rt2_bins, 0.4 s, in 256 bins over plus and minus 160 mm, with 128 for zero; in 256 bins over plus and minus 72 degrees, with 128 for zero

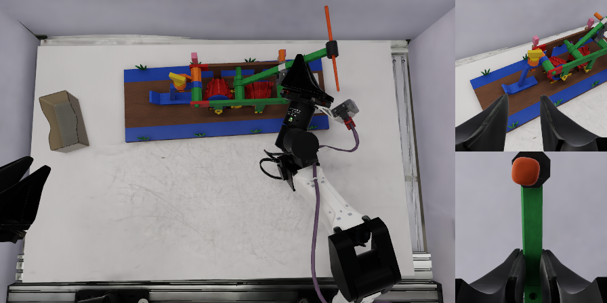R 592 -182 235, 90 -32 29, 2 -64 -77, 14. L 340 264 444, 90 -44 -10, -43 -90 9, 23. Camera 310 -6 841, 13 -1 -99, 0 -100 1

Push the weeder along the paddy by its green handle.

0 128 129 128 128 128 128 255 128 128 128 128 128 128 183
